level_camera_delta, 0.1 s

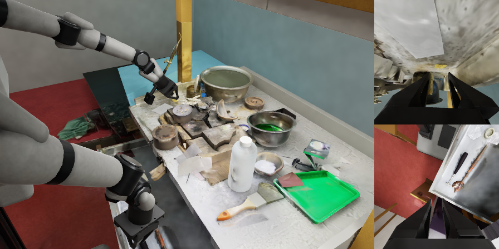R -123 624 398, -17 98 -10, 64 19 74, 22. L -59 609 1108, 47 82 33, -57 0 82, 40. Camera 839, 0 57 82, 100 0 0

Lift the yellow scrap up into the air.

R500500500500500500501 L502508501500502500499
